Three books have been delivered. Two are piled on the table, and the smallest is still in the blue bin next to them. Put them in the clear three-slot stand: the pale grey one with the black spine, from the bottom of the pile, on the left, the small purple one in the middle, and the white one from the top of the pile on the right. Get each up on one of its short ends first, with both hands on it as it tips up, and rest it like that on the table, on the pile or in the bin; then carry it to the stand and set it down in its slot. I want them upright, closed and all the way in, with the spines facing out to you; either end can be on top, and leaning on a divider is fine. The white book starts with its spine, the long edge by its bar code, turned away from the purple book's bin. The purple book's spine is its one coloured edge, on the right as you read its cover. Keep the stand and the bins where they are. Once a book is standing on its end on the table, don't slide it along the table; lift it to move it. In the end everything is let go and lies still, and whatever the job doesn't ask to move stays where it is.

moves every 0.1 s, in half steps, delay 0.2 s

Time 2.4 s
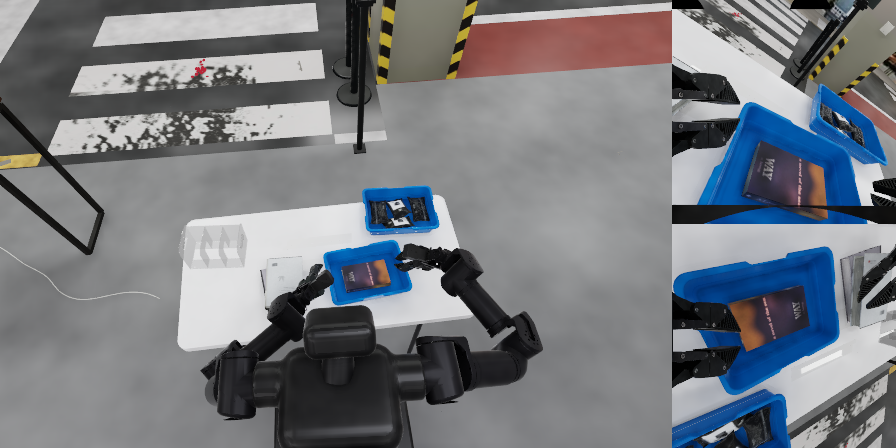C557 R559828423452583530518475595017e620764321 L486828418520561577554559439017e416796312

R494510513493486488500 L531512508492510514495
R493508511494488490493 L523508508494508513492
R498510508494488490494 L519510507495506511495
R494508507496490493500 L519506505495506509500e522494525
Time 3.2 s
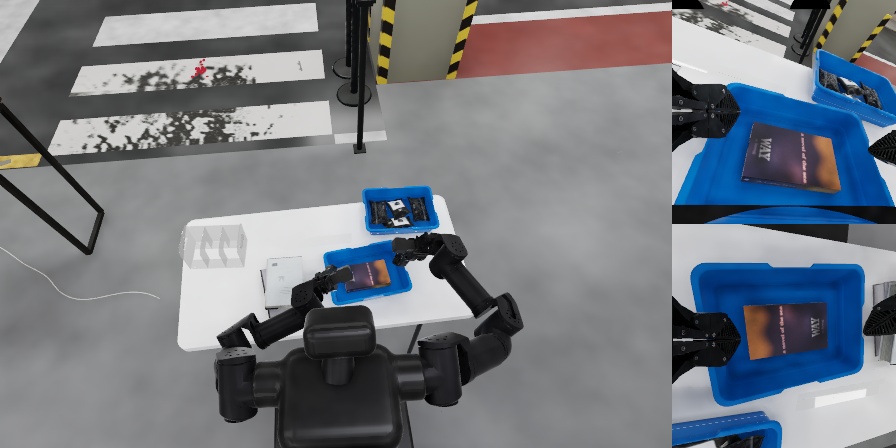C557 R559834426464593512494485599000e613765335 L496834420516572567535559428000e423791330

R499506502497494495500 L510506501497502505500
R497504503497494495500 L512504503497504505500
L508502502
R497498503 Le507504498
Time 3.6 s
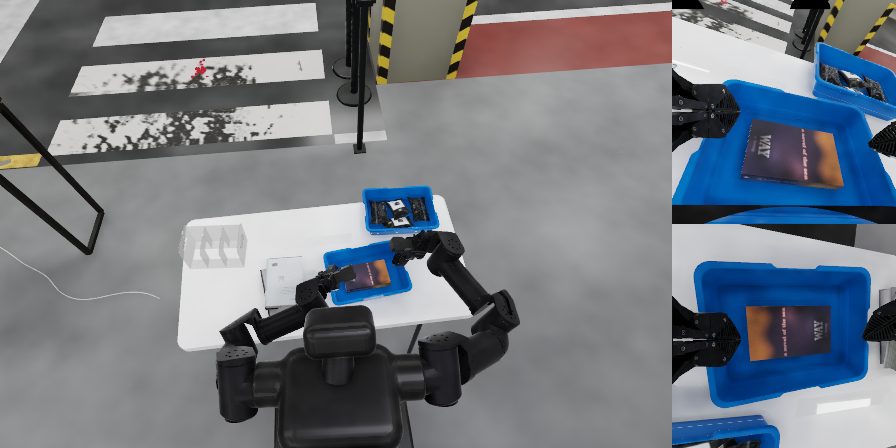C557 R559835426467594509490487599000e611765337 L498835420514575565532559426000e425790333

Le506506493
L503504497
L501504496
L501502498
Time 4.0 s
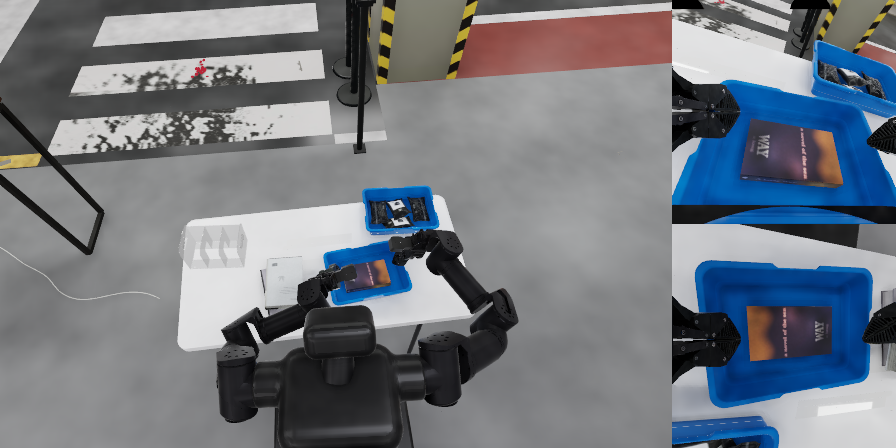C557 R558835427468594509489487599000e610764338 L499834421514575565531559425000e426789334

hold
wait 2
R500516500502498494500 L503518497500498506500
R499534502503498488500 L505534495498496514500
R496556501501498490500 L508556494497498512500
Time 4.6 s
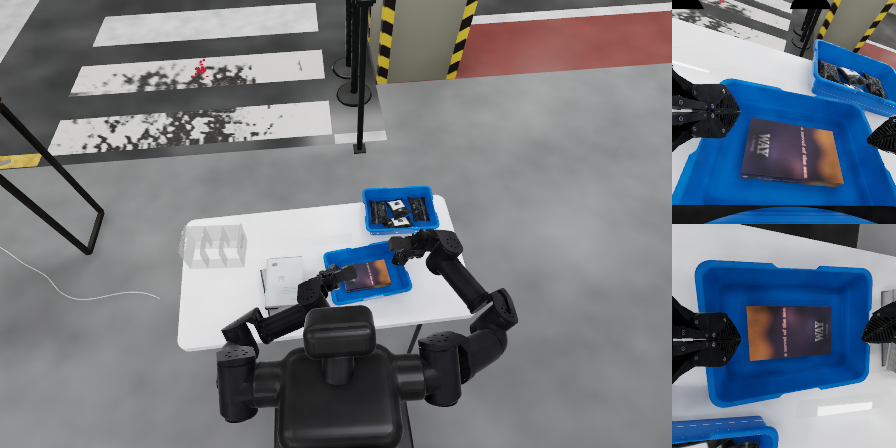C557 R559835427469595509488487598000e610765339 L498835420514575565531559425000e427790334

R498568499500498492500 L506564502500500508500
R501556498 L499560498498498506500
R499552498 L501554496
R499560498 L500552500
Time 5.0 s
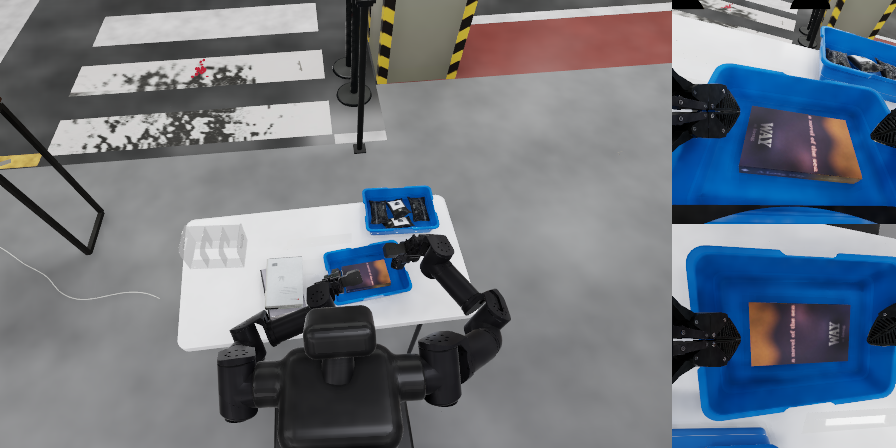C557 R558846427475596510486486598000e606768340 L500846420507576564528561425000e432792333

R491550494 L503542497
R486532492 L513526499
R476512496499500502500 L525504500499500498500
R473502493498500506500 L525496498500500494500
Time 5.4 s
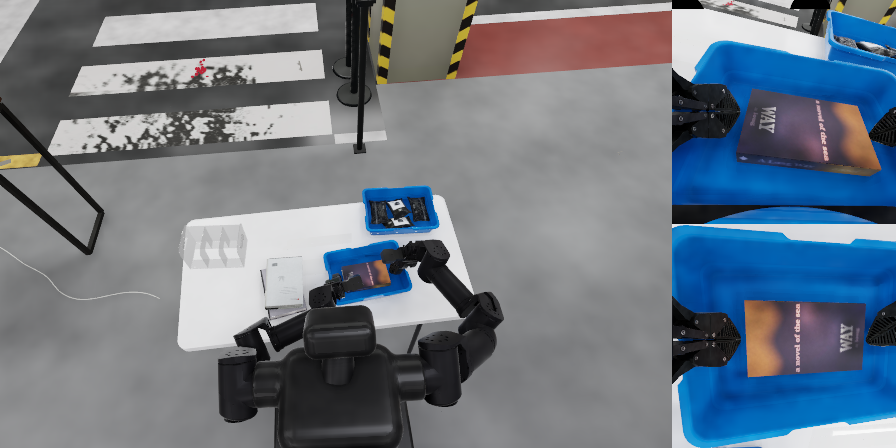C557 R557855427475596510486487598000e603771340 L501854420507576564527560425000e435794330

R469498492498500508500 L528490497502500492500e516508488
R461498492499500510500 L536488495502502492500e518508488
R463492492499498510500 L537490493500504492500
R463486490500496508500 L537488493500506494500
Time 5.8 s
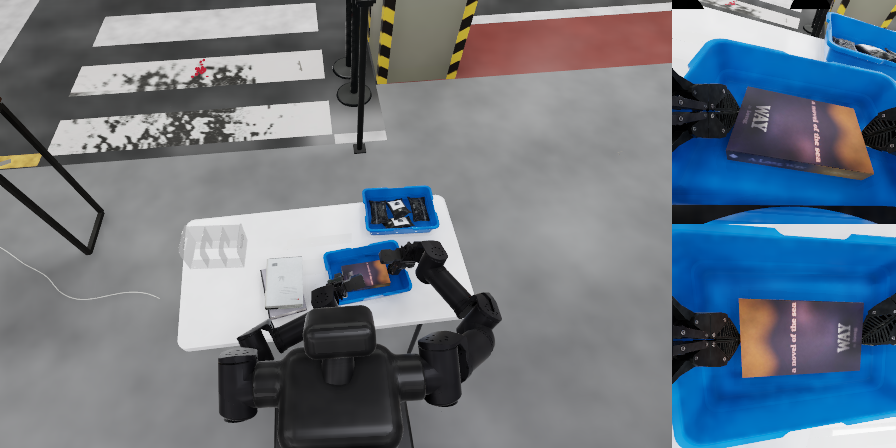C557 R556856427475596510487487598000e602771340 L502855420506576565530560426000e437795329

R466474489500496508500 L539488494500506494500
R466468489497496510500 L541488494502506494500
R467470491497496510500 L541488494502508494500
R467474493500496508500 L541486494500508494500
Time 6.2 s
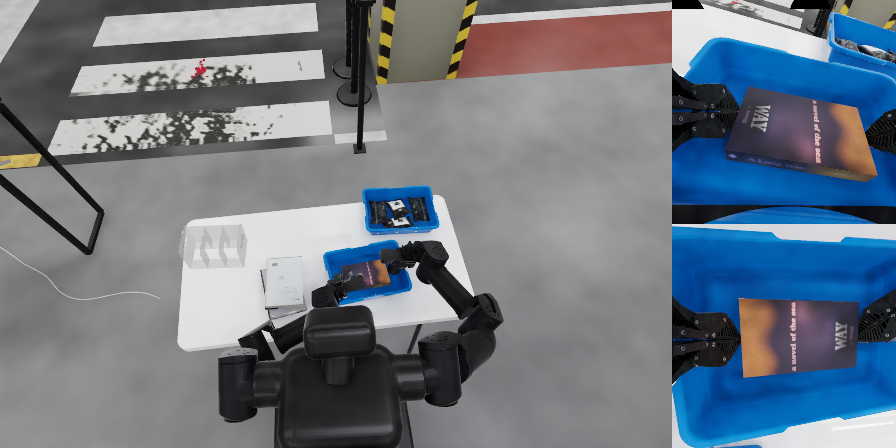C557 R556854427474596510489486598000e603771339 L502855420506576564532560426000e438795328

R467480493500494508500 L541486494500508494500
R467484491500494508500 L541486494502508494500
R467482491500496508500 L541486494502508494500
R469480492500496508500 L543486495502508494500
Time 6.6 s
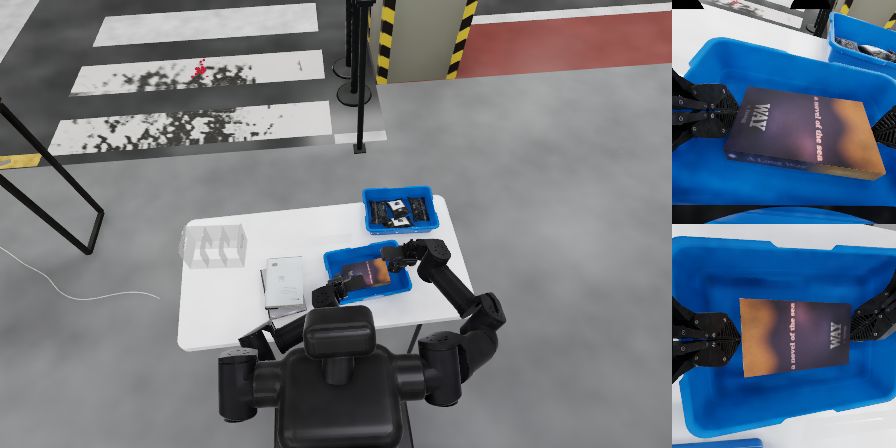C557 R555850427472596510489487598000e605770339 L502855420506576564532560426000e439795328

R470482488498494508500 L543486495502508494500
R470488488498494508500 L543486495502508494500
R470492488498496508500 L540486496502508494500
R468494489498496506500 L538486496502508494500
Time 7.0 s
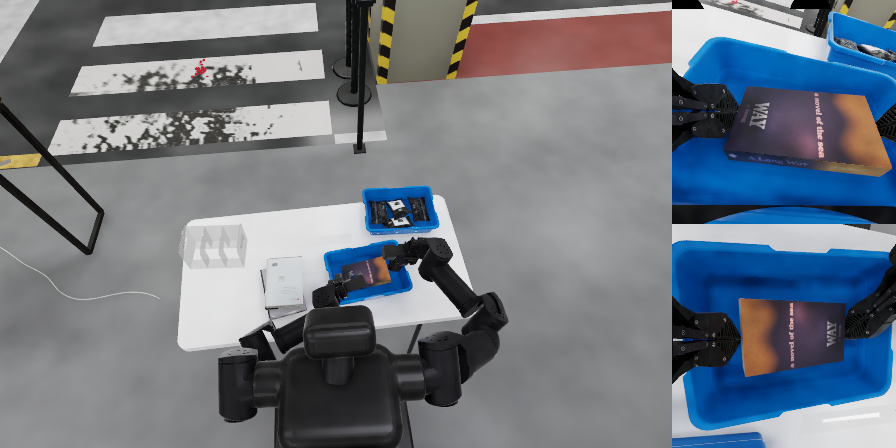C557 R556847427471595510489486598000e606770339 L503855420506576564532560426000e439795328

R468496487498494506500 L538486496502506494500
R468498487498494506500 L538486496502506494500
R468498487498494506500 L538486496502508494500e504496509
R468498487498494506500 L536486495502508494500e502496509
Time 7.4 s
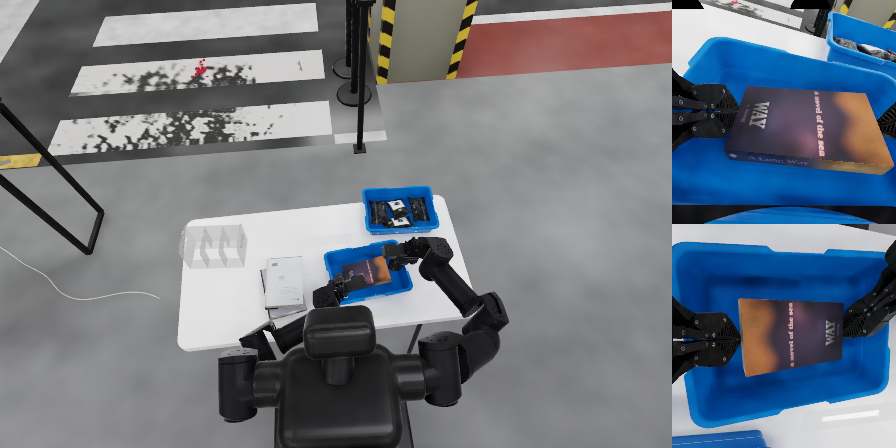C557 R556847427471595510490486598000e606769339 L503855420506576564532560426000e439795328

R468498487498494506500 L536484495502508494500
R466500487498494506500 L536484495502506494500
R466500487498494506500 L536484495502506494500
R469488485498494508500 L538484496502506494500
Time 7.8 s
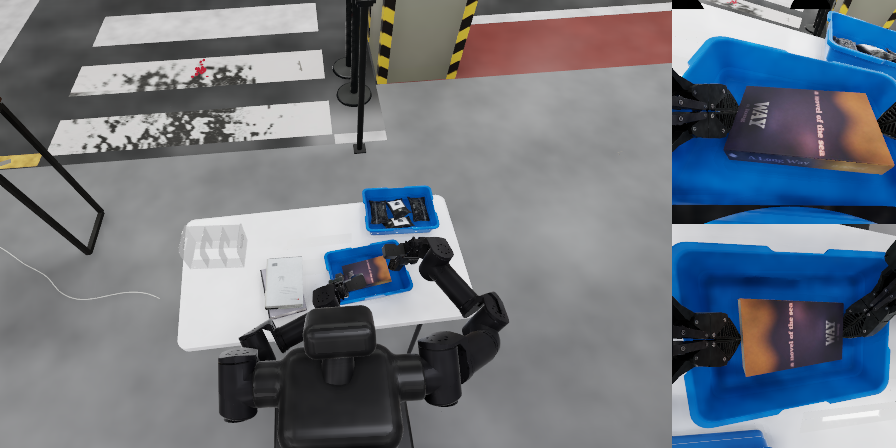C557 R556846427471595510490486598000e606769338 L503855420506576564532560426000e439795329

R469476485498494508500 L542484497502508494500
R469460484497494510500 L546484500502508494500
R467450483497496512500 L547484502502506494500
R463446482496496514500 L543484501502506492500
R460450479494494513500 L537484502502506492500
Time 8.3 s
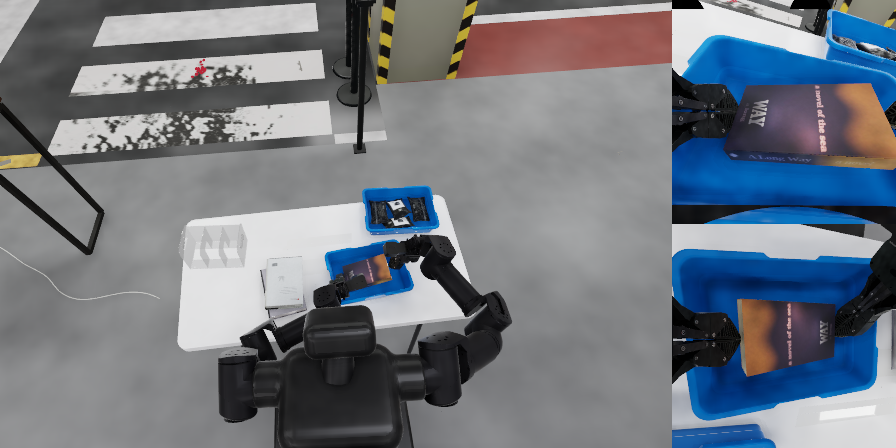C557 R555841427469595510489486598000e608768338 L504856420506577564532559426000e439795329

R454454479494494513500 L531484502504506493500
R447456480497496512500 L524484502504506493500
R444460479497496512500 L520484503504506493500
R444464479497496512500 L516484502505506491500
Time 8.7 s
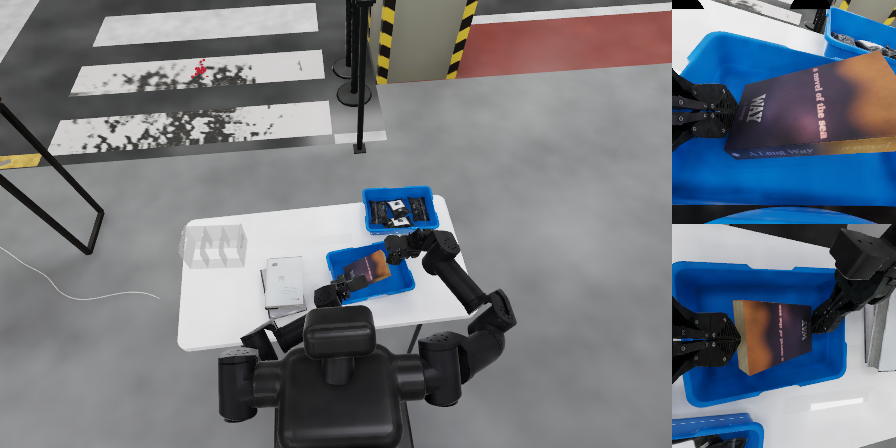C557 R551830426463592509490486599000e609766338 L505857420507577563532558425000e440795329

R441470480495496509500 L516484502505506491500
R439470480495496509500 L514484502505504491500
R439474482497496512500 L514484502505504491500
R439478482497496510500 L514486502505504491500e484498500
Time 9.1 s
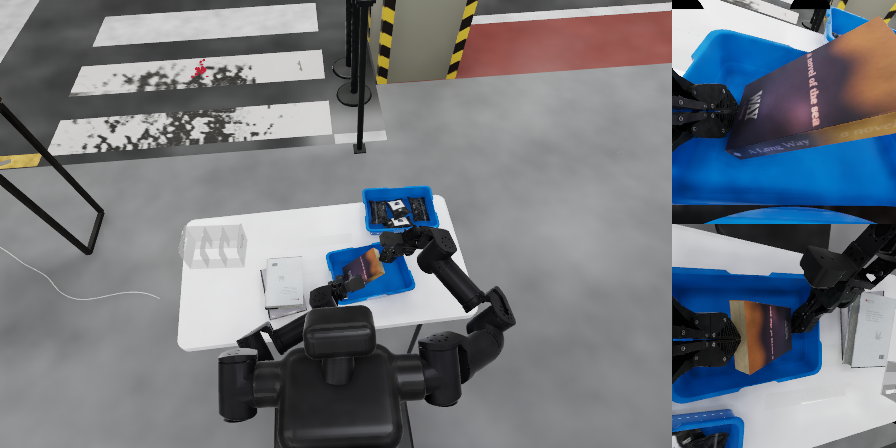C557 R543822424458590508490487599000e608766339 L504857420510577564533558425000e437796327

R441482482495498509500 L516486502505504491500e483498502
R439482482495498509500 L514488504504504493500
R441488480496498507500 L512488503504504493500
R439490480496498507500 L510490501504502493500
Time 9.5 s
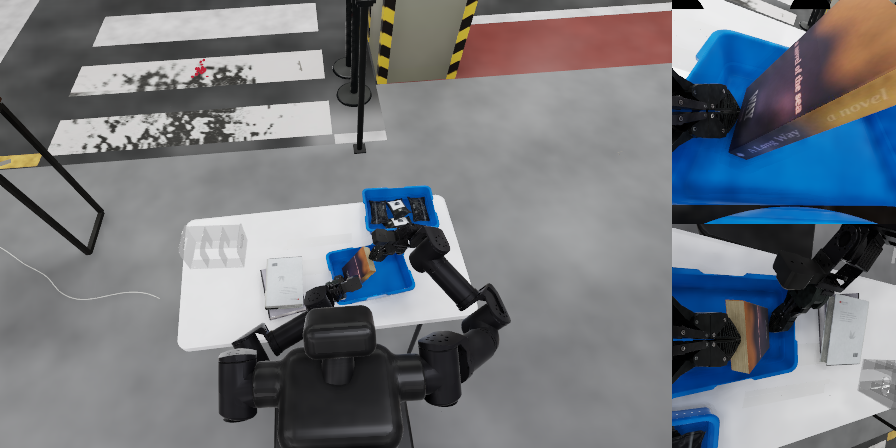C557 R533817423453588508490486599000e606767341 L503857419513575564535557426000e434796326

R461500483497498505500 L510490501503502495500
R469506485 L507496498501502496500
R468506487495500503500 L506496500502502494500
R464506486495498505500 L504496499
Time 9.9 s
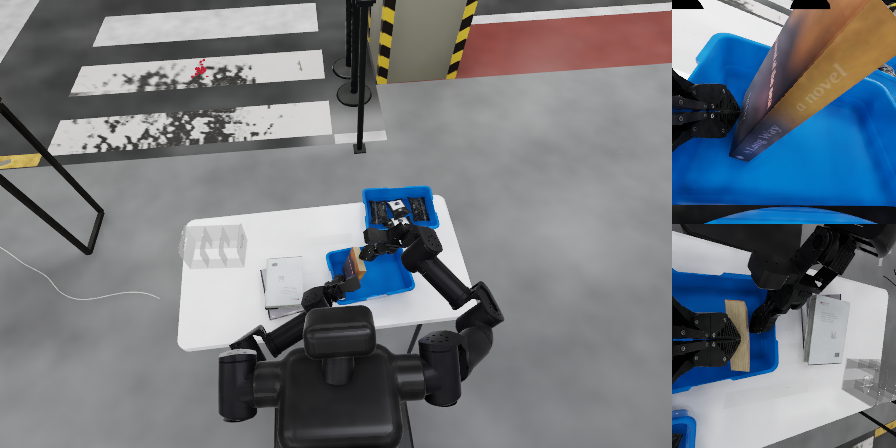C557 R523812421449586507490486599000e602769343 L504856420516573566536558427000e432796324

R482510489 L505496497e490494508
R486510490 L504496499e491494510
R486510492 L504496501
R484510491498500501500 L502496501501500498500
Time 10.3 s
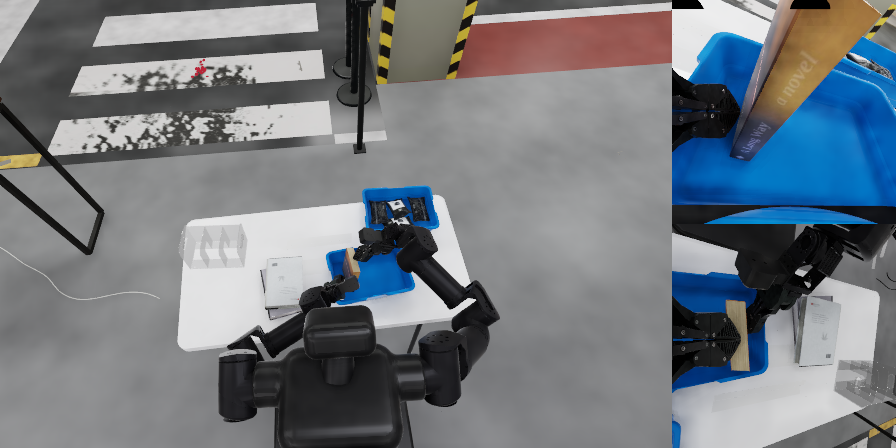C557 R518812420446584505489487599000e599770344 L504856420518573566537557427000e431796324

R486508492
R489508493
R488504497 L498500499501500498500
R486504496499502502500
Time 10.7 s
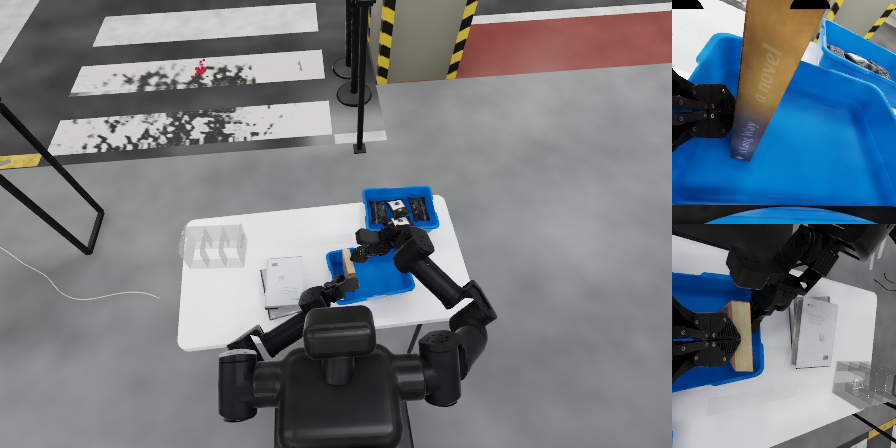C557 R515812419446584504489488599000e598771345 L504856420519573566537557427000e431796324

R490504497
R497504497
R501504498 Le490496506
R501506498 Le490496506
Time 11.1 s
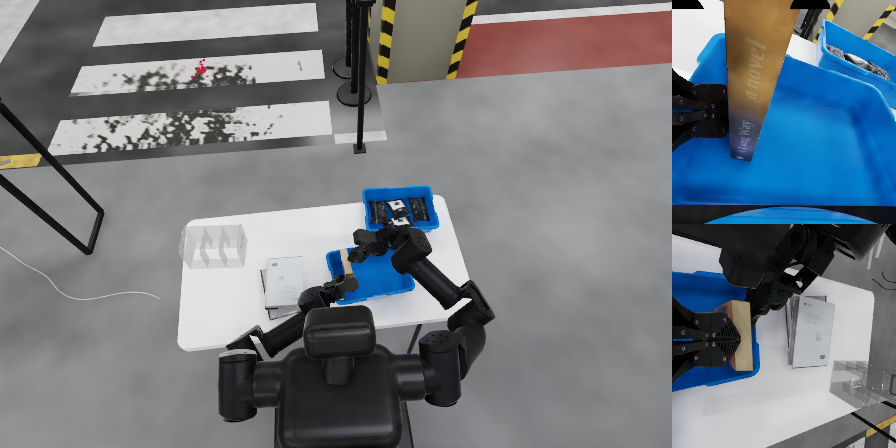C557 R513812419445583505490488599000e597772345 L504856420519572566538557427000e430796324

R501506498
R501504498
R501504498
R501504498
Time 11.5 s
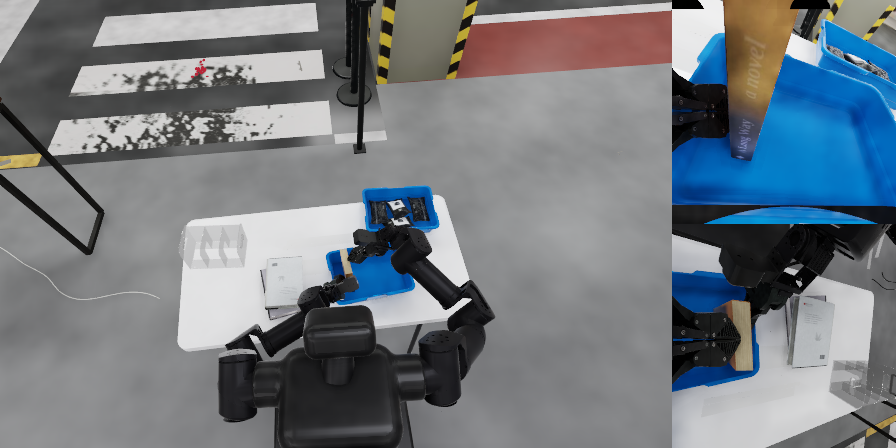C557 R512812419445583505490488599000e597772345 L504856420519572566538557427000e429796325

R501504498
R501504498
R501504498
R502504499
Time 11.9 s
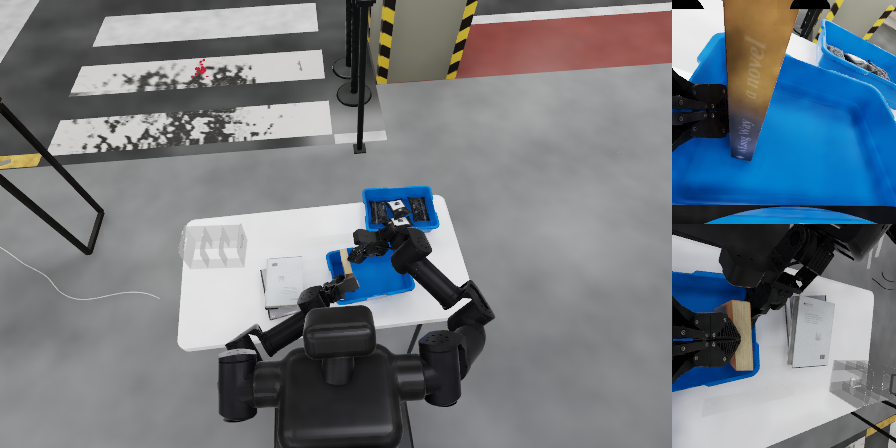C557 R512812419445583505490488599000e597772345 L504856420519572566538557427000e429796325

R507504498
R511504499 L498496499
R515502500 L499494498
R514498502 L496476493499498496500
R514494504 L493458486500494494500
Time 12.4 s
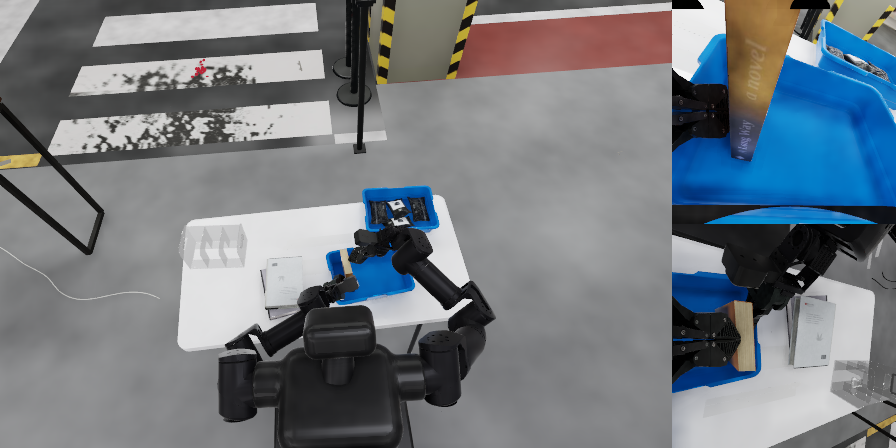C557 R514813418445584505490488599000e598772344 L504855420519572566538557427000e429795325

R514486504 L493440481502492494500
R514480504 L494434478502492492500
R507482504 L495456486502494494500
R517474507 L497460481500490492514
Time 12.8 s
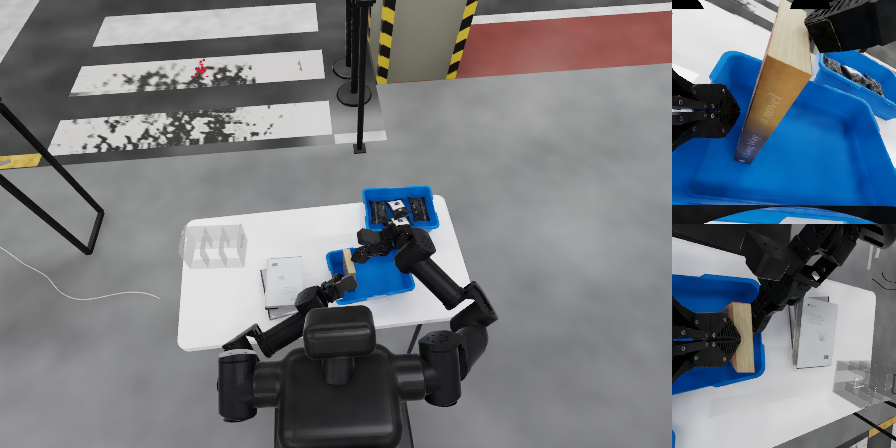C557 R516813419445584504491489599000e599771344 L503848417519572567542556429000e427796324

R530468506 L498450470499484487506
R546460512 L509440465503476482505
R552460514 L512448462504472478500
R562470516 L519456453502472476500
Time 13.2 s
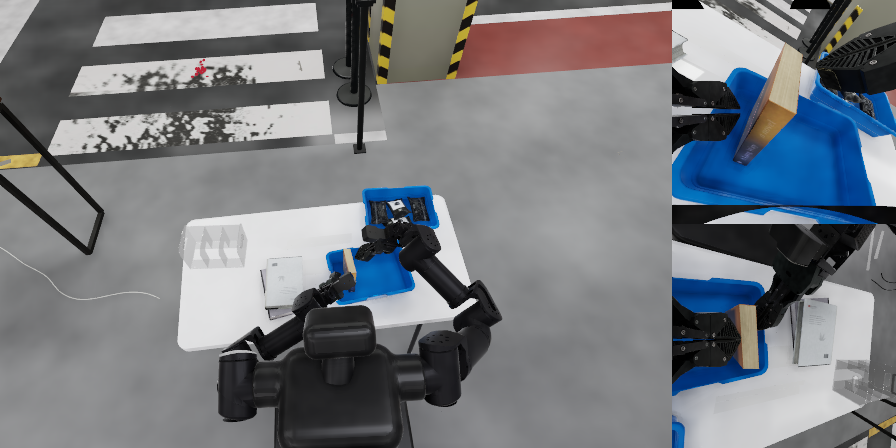C557 R521808419445584504490489599000e601769344 L501835413517569571554554435005e429798320

R566480518 L512458456500470477500
R568490516 L514456454500470477506
R567494514 L511454457502468478506
R553496510 L517466459500470475517
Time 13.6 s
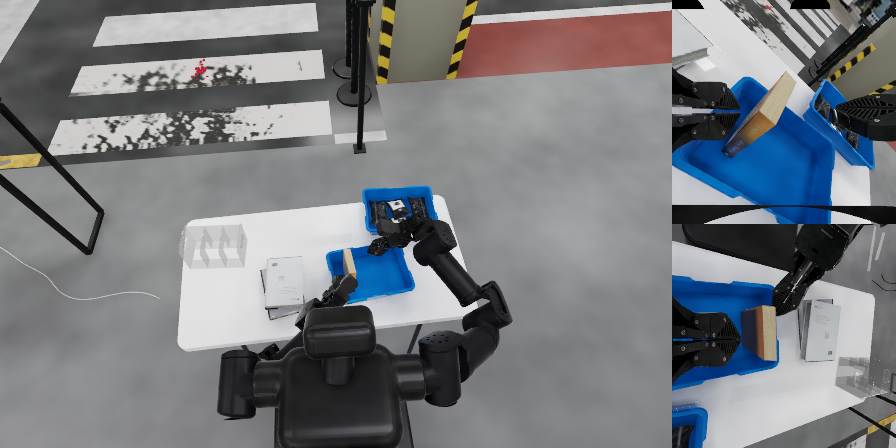C557 R532803422445584504490488599000e607765342 L504824405511564576574546450005e442802307

R537496508e520478495 L519472468500470475514
R518496503e515480500 L505470489502466478523
R509494505 L509464498503460474517
R499494502 L509462505504454470523e489498532
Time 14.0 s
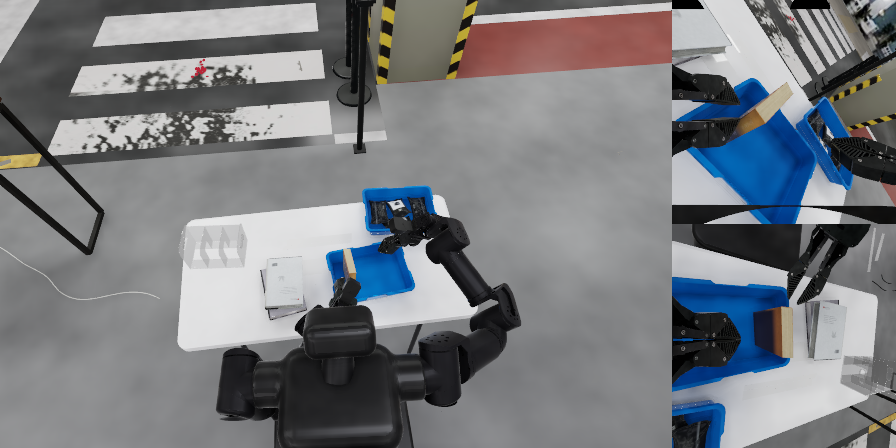C557 R542803423445583504491489599000e611762340 L508818399507562578587535465020e452803298

R499494502 L510468503500452469517e497498528
R499494502 L505478503498452470523e503496526
R501494502 L507488504498462477517
R499494502 L514494502501480488511
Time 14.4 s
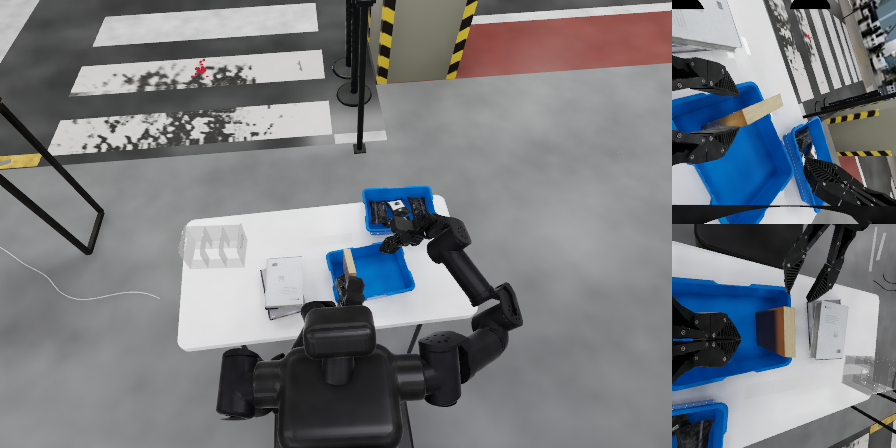C557 R542803423445584504491489599000e611761340 L511811400497559581597519489045e451803302

L514494502503486490514
Re505488503 L514492502501486490511
Re506488502 L512492501501486490508
L512492503503488490500
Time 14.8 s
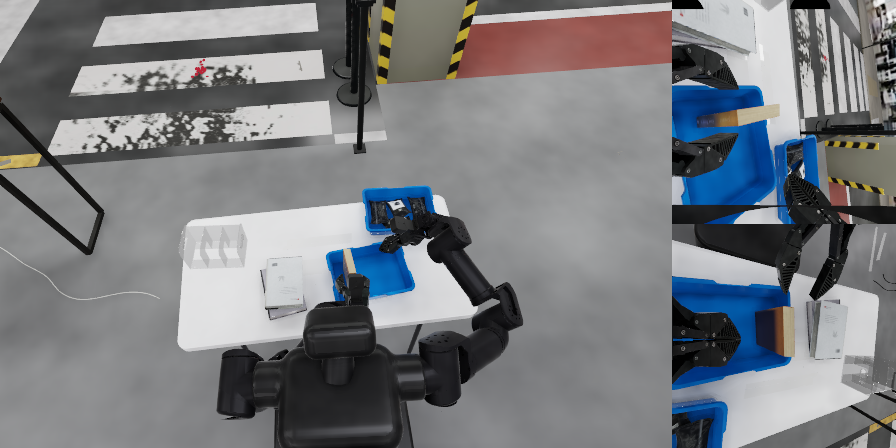C557 R542802423445583505490488599000e612761340 L512809400490559580599508507063e451803305

L510496501502490492500
L510494503500488492500
L506498502499492496500
hold
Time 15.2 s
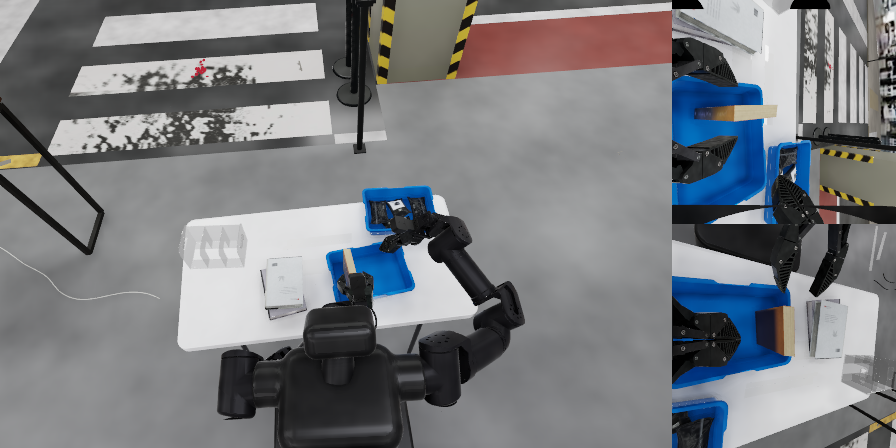C557 R542802424445584505491488599000e612760340 L514807401487558580599501515068e452802308

hold
hold
hold
hold
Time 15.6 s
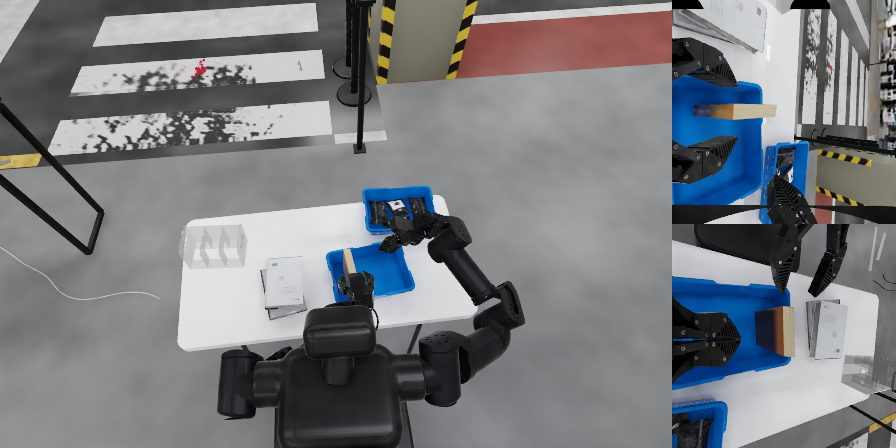C557 R542802423445584505490488599000e612760340 L515807401487558580599499517068e452802308

L498510514500498500500
L495520526
L493534544500498500493
L488542555500496500493
L487532540499496502495
L487530540499498502489
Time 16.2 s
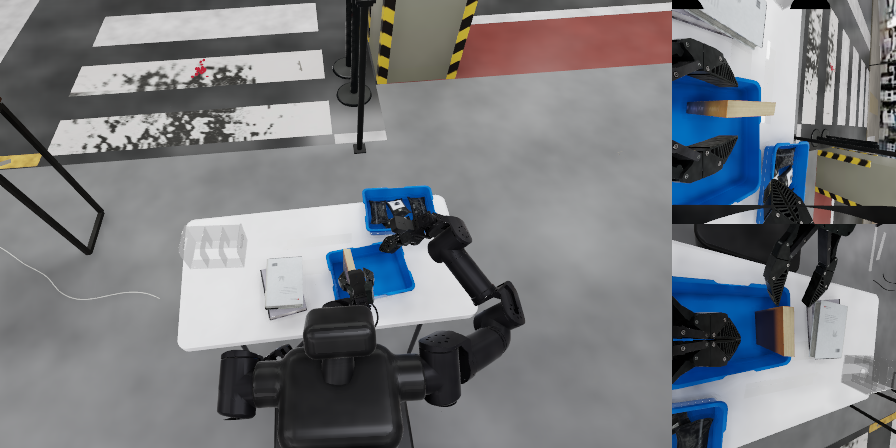C557 R542802423445584505490488599000e612760340 L515811407487558580598498518066e452801310

L489536551500500500490
L487530542499500502492
L488524530
L492522531e486492529
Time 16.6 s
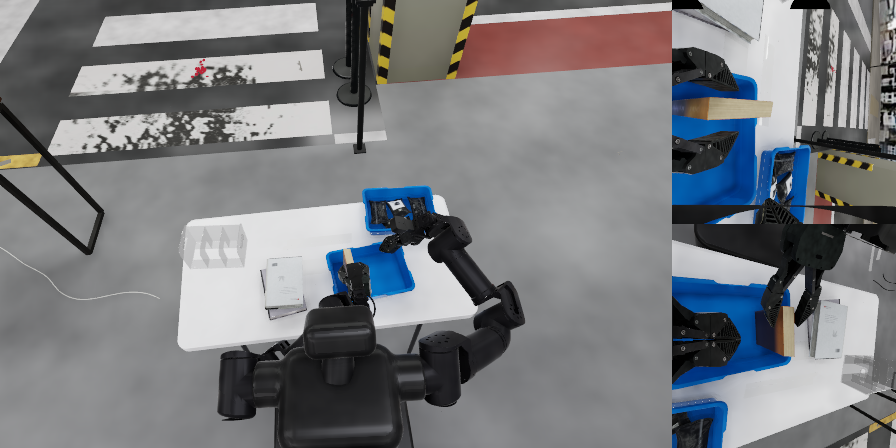C557 R542802423445584505490488599000e612760340 L513818416486558580598498519055e451801314

L492514521500498500460e488494524
L495504509501500502460
L502500499500500500460
L500502500500500500473
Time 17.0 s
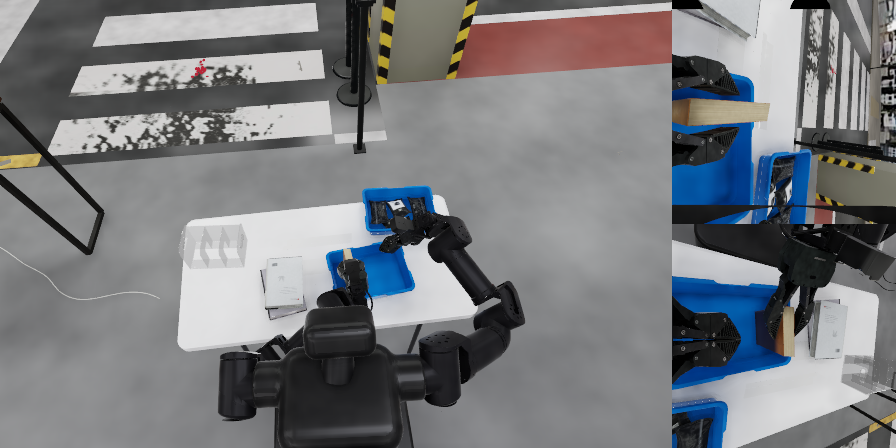C557 R542802423445584505490488599000e612760340 L511821421485558580598499519036e449799318

L500502500500500500473
L500502500498500499473
L501488498
L501476498
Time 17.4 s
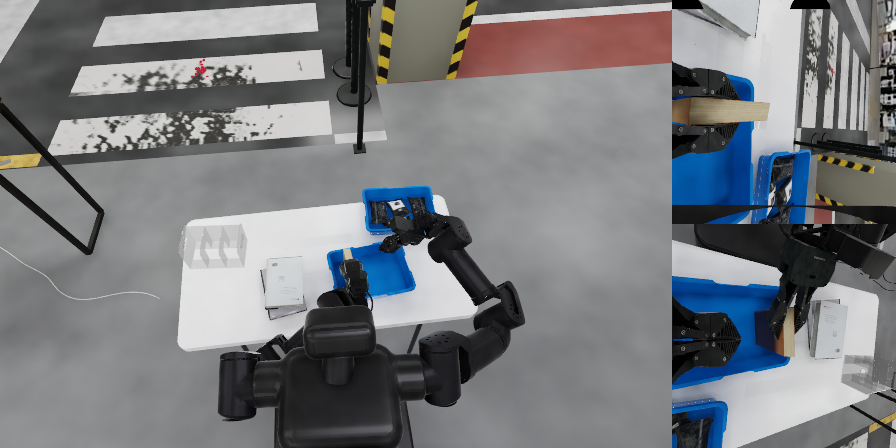C557 R542802423445584505490488599000e612760340 L511821421485558580598499519027e449799318

L500448500
L499420504
L500408506e504486532
L498410506e500482539
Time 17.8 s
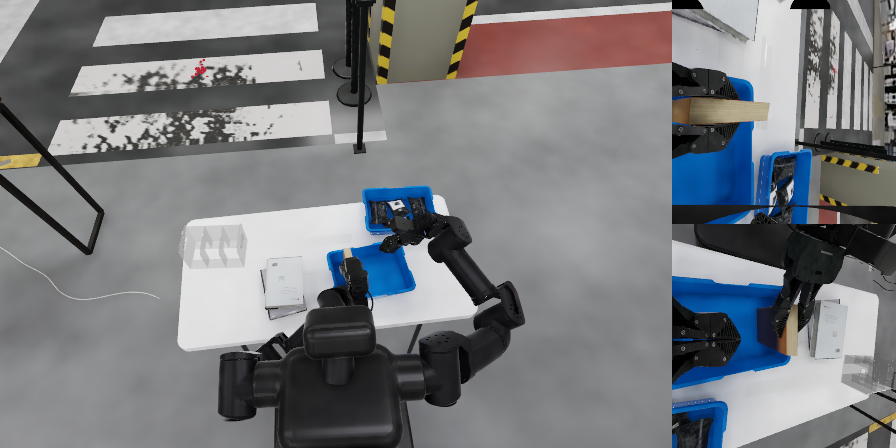C557 R542802423445584505490488599000e612760340 L511816420485560579598500519027e450799320

L498430508
L498448506
L499474502
L499486502
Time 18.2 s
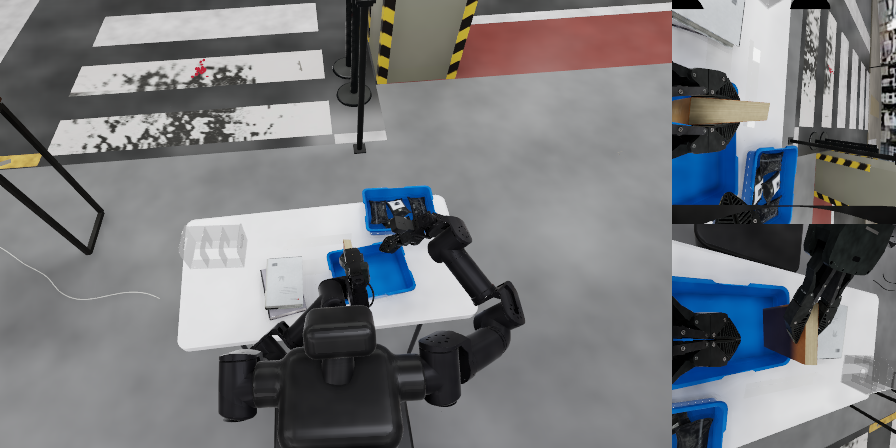C557 R542802423445584505490488599000e612760340 L511802420486558580598499518027e451796325

L500492500
L500492500
L502494501
L502496501
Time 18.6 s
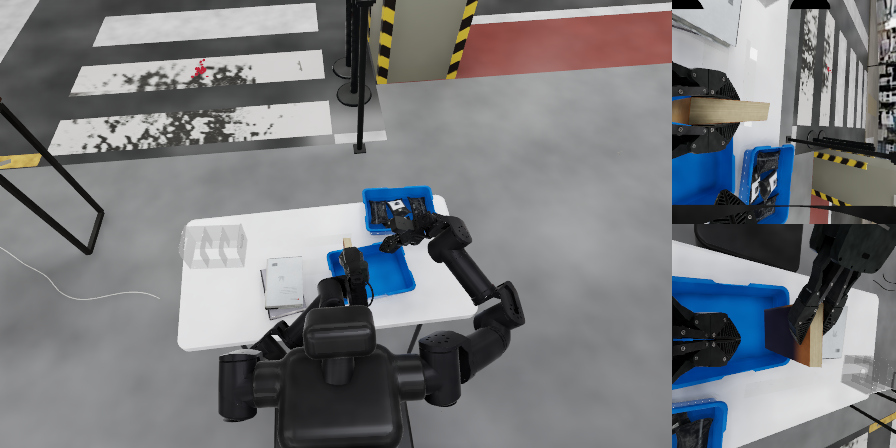C557 R542802423445584505490488599000e612760340 L511800420486558581598498518027e450796325

hold
L485498500500500500490
L469500500
L442502501500502500490
L430506500
L427502501
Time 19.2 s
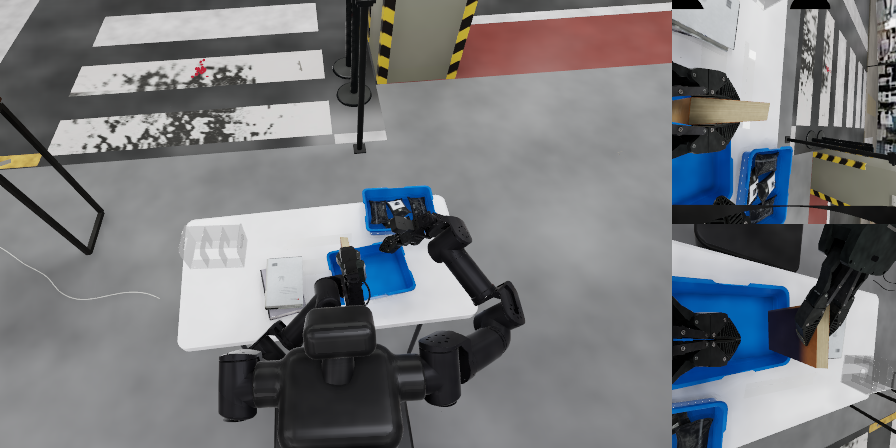C557 R542802423445584505490488599000e612760340 L507799420487558581599498517027e447797325

L432502500500502500490
L430502500
L421502502502502501490
L451502499
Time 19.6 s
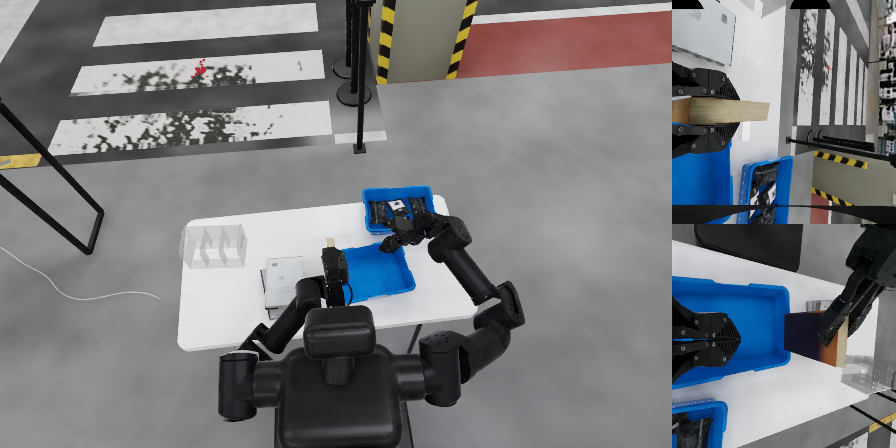C557 R542802423445584505490488599000e612760340 L493800421489558581599498515027e435798322

L449504499
L440504499
L419504501499500502490
L449502499e476502475
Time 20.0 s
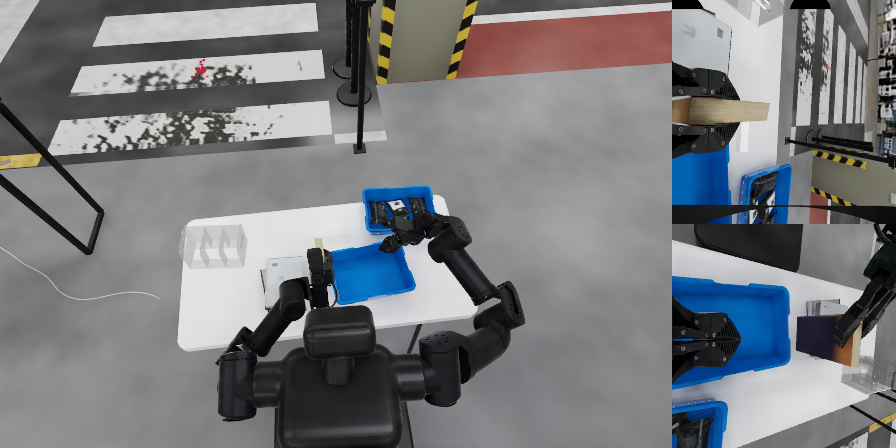C557 R542802423445584505490488599000e612760340 L482800420491557581599497513027e425797319

L449502499e481504470
L440504499498502499490
L419504501499502502490
L446500500
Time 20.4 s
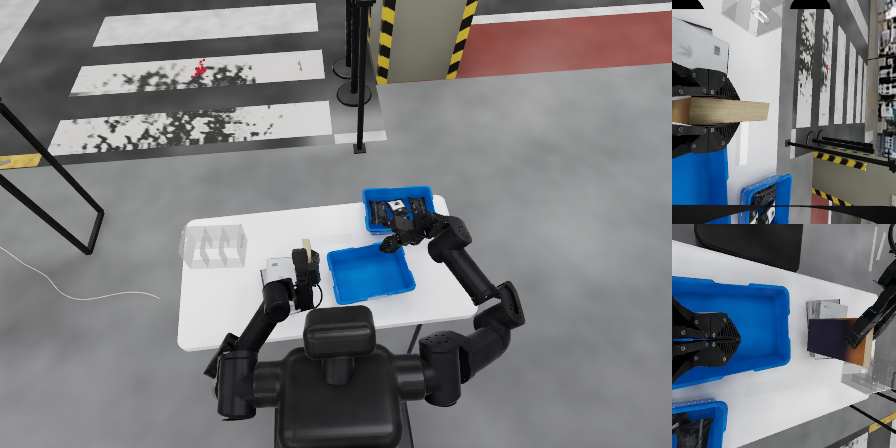C557 R542802423445584505490488599000e612760340 L470801420492558581599497512027e417796314

L447502498e472494474
L438504498e463488467
L417504501500500500490
L446502500
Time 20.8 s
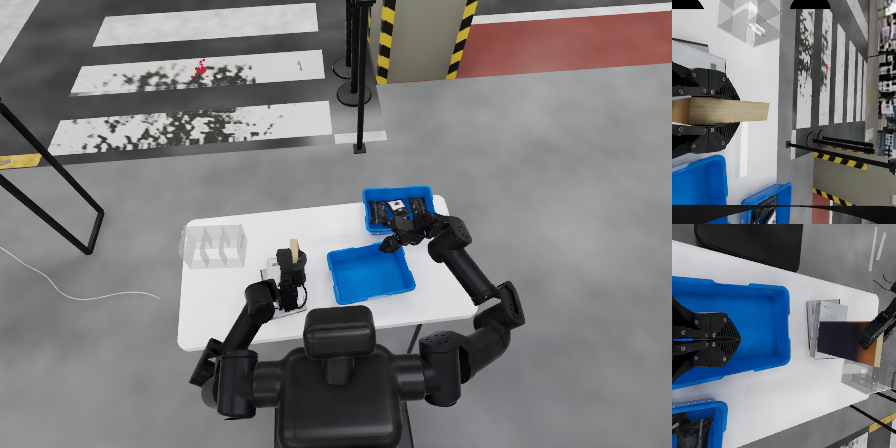C557 R542802423445584505490488599000e612760340 L459801420493558581599498510027e408794309

L446502500
L438502498500502500490
L419502499
L446502500
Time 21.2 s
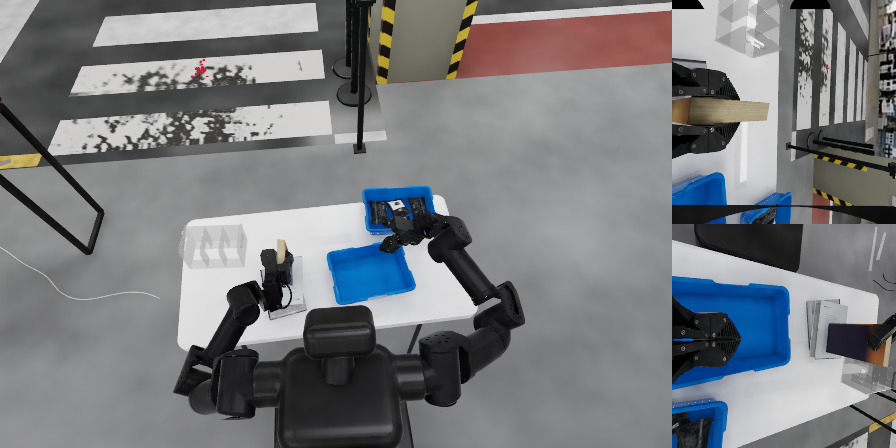C557 R542802423445584505490488599000e612760340 L449801420495558582600497509027e401790304

L449504499499502502490
L436506499
L415504500
L444504500
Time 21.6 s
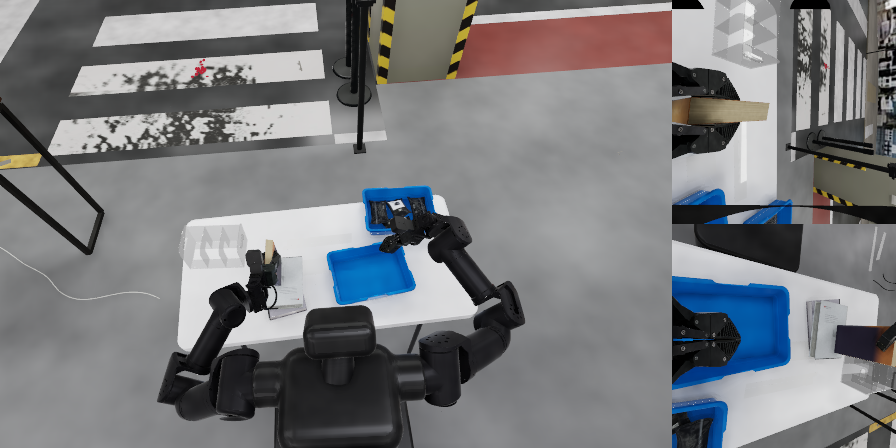C557 R542802423445584505490488599000e612760340 L436801420496557582600497507027e392784298

L445504498500500500490
L436504499
L413504502499500502490
L444504500
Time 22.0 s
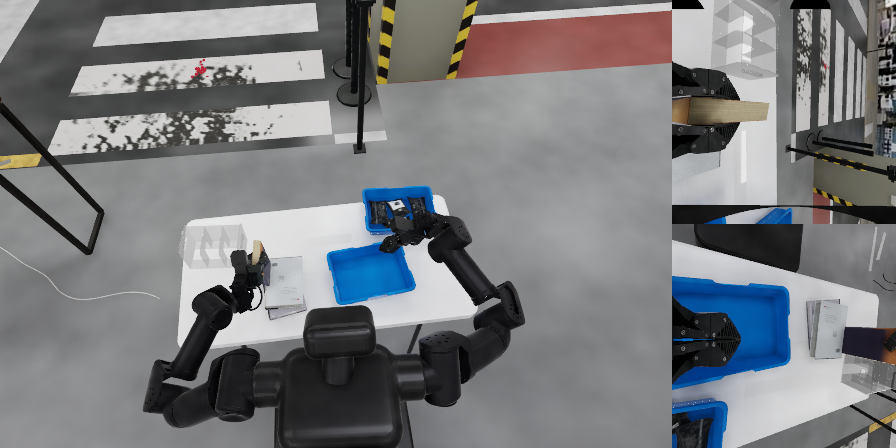C557 R542802423445584505490488599000e612760340 L424802420497557582600497506027e386779293

L442504499
L436504499500502500490
L413502500
L442502499
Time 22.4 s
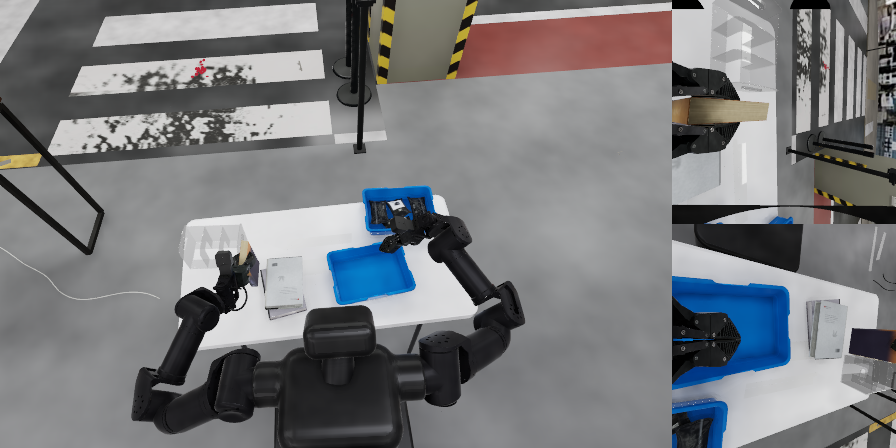C557 R542802423445584505490488599000e612760340 L415802420499557582600497504027e383774289

L444502500499500502490
L435502501
L413502502
L444502500500500500490
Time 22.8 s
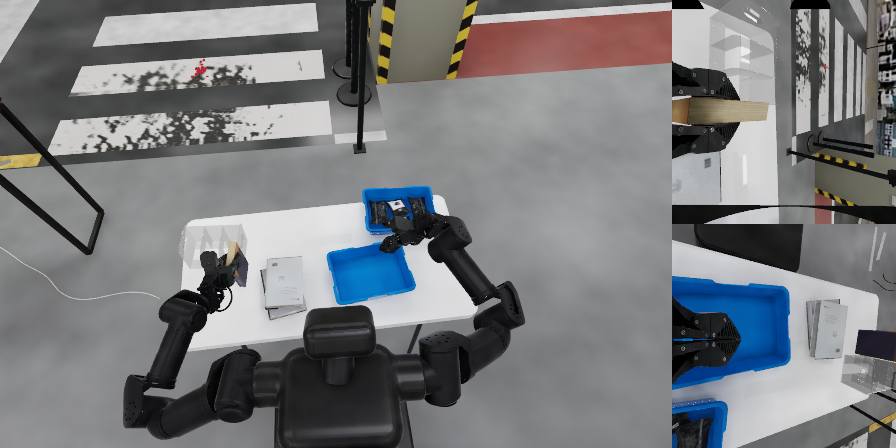C557 R542802423445584505490488599000e612760340 L401803420500557582600497502027e380770285

L444502500
L434502499500502500490
L415500500
L444500500
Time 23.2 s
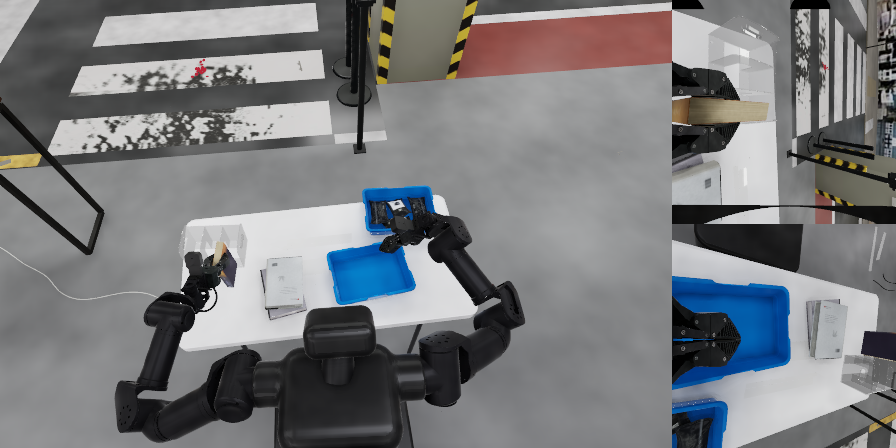C557 R542802423445584505490488599000e612760340 L389803420501557582600497501027e378767283

L447500511499500502490
L439500519
L437498518
L463498540
